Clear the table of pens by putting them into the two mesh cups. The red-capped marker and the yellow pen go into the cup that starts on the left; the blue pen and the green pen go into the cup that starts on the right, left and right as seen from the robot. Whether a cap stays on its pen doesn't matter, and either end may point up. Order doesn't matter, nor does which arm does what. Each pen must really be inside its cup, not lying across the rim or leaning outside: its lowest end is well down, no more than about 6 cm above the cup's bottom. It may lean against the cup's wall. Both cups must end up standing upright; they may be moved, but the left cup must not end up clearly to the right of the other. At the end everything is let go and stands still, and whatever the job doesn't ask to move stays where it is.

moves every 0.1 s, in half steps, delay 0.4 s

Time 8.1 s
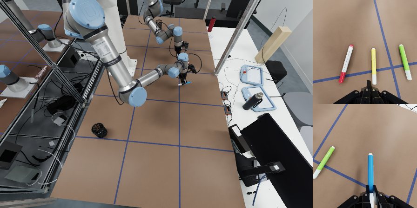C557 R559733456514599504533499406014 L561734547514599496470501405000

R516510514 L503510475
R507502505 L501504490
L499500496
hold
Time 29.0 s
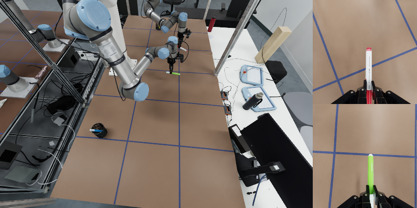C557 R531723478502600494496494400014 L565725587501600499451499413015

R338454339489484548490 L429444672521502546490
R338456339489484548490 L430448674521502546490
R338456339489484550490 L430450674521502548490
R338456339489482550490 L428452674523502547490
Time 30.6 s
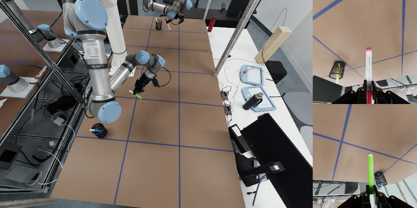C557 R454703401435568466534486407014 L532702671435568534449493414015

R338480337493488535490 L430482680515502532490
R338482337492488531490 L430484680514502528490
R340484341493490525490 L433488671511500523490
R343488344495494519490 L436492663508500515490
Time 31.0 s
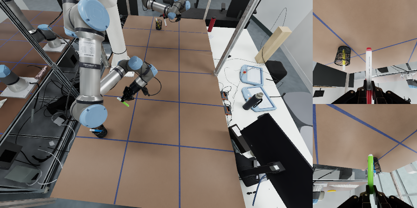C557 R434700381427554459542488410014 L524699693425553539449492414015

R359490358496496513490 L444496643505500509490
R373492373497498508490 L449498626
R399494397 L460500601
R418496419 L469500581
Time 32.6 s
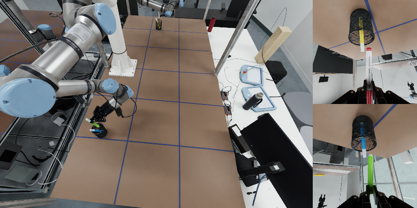C557 R396698343422540452549492413014 L509698732419540543450491414015

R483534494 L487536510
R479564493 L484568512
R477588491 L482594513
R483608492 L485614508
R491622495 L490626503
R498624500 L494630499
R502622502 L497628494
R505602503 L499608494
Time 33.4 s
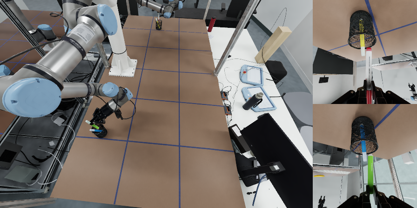C557 R393706342422540452549492413014 L507706734419541543450491414015

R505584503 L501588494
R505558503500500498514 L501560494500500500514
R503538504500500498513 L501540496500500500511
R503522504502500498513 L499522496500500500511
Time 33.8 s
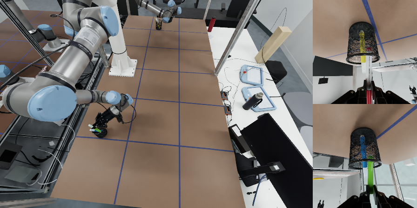C557 R393722341422540452549492413014 L507722734419540543450491414015

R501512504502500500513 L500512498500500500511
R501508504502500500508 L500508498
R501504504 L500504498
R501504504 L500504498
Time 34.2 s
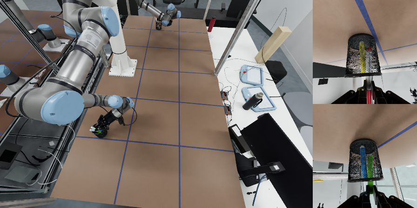C557 R393727341422541452549491413018 L507728734419541543450491414022

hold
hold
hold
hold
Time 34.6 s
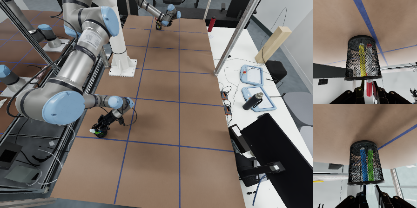C557 R394728342422541453548492413027 L507728733419541543450491414026

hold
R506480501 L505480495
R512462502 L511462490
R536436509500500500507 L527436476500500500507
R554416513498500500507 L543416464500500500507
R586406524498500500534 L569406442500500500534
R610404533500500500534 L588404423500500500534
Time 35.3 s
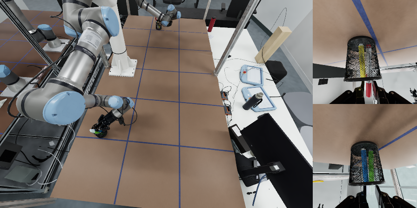C557 R394727343422541453549492413027 L507728733419540543450491414026

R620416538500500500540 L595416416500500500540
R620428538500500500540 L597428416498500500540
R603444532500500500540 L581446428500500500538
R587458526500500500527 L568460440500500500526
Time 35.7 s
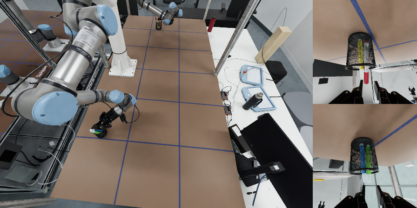C557 R401718345422541453549492413034 L513718728419540543450491414034

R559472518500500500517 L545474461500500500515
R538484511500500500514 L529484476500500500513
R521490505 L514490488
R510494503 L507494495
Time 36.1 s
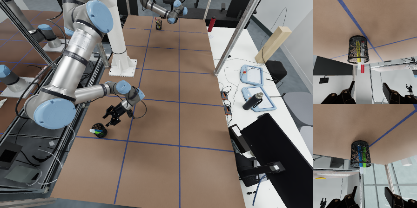C557 R415710349422541453549492413073 L524711718419540543450491414074

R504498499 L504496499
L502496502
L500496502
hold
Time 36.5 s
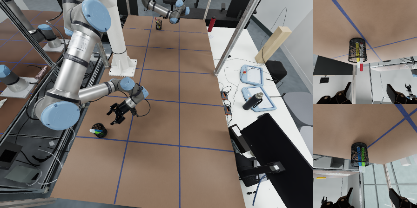C557 R419708351422541453549492413087 L527709715419540543449491414087

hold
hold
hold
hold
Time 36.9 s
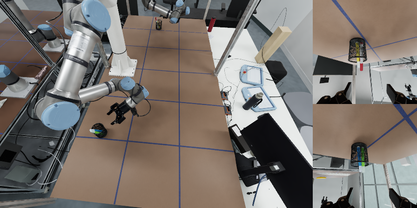C557 R420708350422541453549492413087 L527708715419540543450491414087

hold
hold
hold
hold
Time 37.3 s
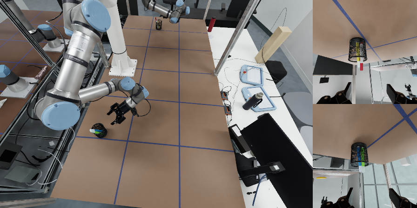C557 R420708350422541453549492413087 L527708715419540543450491414087

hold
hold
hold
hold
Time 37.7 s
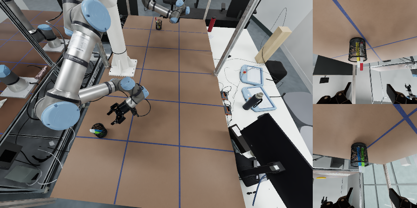C557 R420708350422541453549492413087 L527708715419540543450491414087

hold
hold
hold
hold
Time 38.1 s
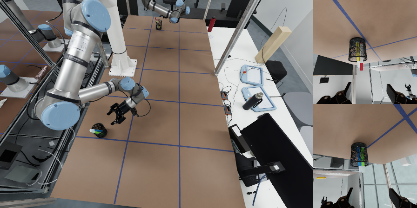C557 R420708350422541453549492413087 L527708715419540543450491414087

done
